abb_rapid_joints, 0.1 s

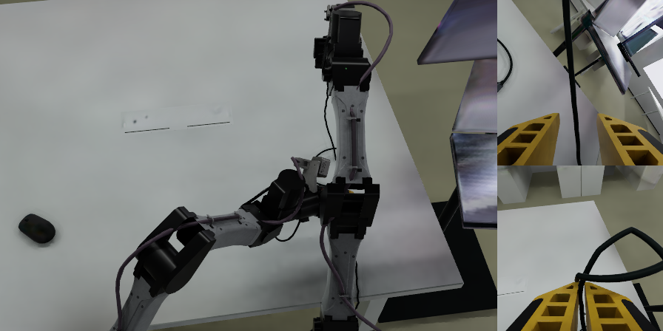R joints -8 122 144 -54 0 0, 564 -313 356, 84 -13 -53, -15 -99 0, 3. L joints -56 126 82 28 17 -44, 308 -307 142, 28 -93 -26, -59 -38 72, 34. Camera -396 1 1326, 56 -7 -82, -13 -99 0
T_ROB_R: MoveAbsJ [-8.2,122.2,143.8,-53.8,0.5,-0.2], vmax, fine, tool0;
T_ROB_R: g_MoveTo 3.2;
T_ROB_L: MoveAbsJ [-55.7,125.7,81.9,27.8,17.4,-43.7], vmax, fine, tool0;
T_ROB_L: g_MoveTo 34.4;

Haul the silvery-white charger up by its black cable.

T_ROB_R: g_MoveTo 0.0;
T_ROB_L: g_MoveTo 34.0;
